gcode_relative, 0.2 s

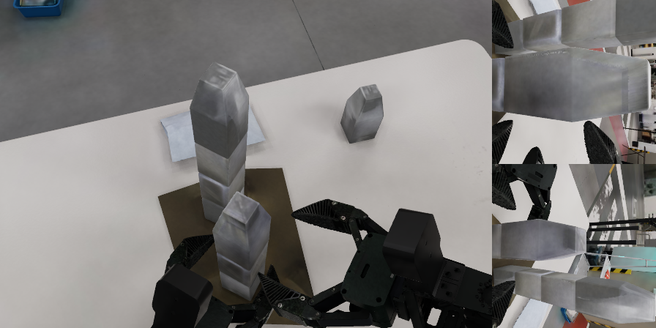R 418 -40 203, 65 64 -42, 70 -71 0, 85. L 445 -18 125, 65 -63 -43, -70 -71 0, 85. Camera 232 42 745, 48 -14 -87, -27 -96 0

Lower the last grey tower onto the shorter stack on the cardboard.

T1 G91 G1 X9.9 Y-23.3 Z-4.5 A0.3 B-0.7 C-3.6 S85.4
T2 G91 G1 X0.0 Y0.0 Z0.0 A0.0 B0.0 C0.0 S84.8
